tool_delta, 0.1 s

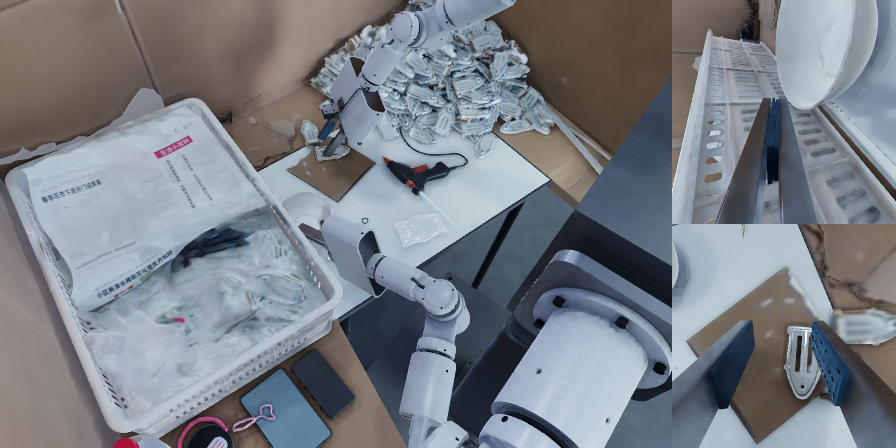R -18 912 778, -46 88 -12, -25 0 97, 41. L -59 896 540, -72 34 60, 27 94 -22, 0. Camera 985, 0 85 53, 100 0 0

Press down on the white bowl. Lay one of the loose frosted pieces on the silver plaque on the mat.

R529453496510506484499 L502499500500500500500
